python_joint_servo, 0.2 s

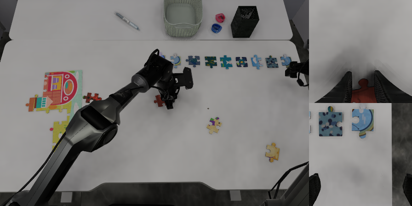R joints -28 136 -115 12 55 -35, 503 -528 81, 37 1 -93, 3 -100 0, 99. L joints -40 152 -137 -7 68 47, 420 -62 13, 4 -22 -97, -99 -12 -1, 24. Camera -5 0 863, 42 0 -91, 3 -100 2
right.servo_j([-0.497, 2.368, -2.005, 0.207, 0.961, -0.616])
right.gripper.move(0.099)
left.servo_j([-0.704, 2.656, -2.383, -0.126, 1.180, 0.820])
left.gripper.move(0.024)

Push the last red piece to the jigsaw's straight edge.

left.servo_j([-0.681, 2.587, -2.212, -0.146, 1.142, 0.995])
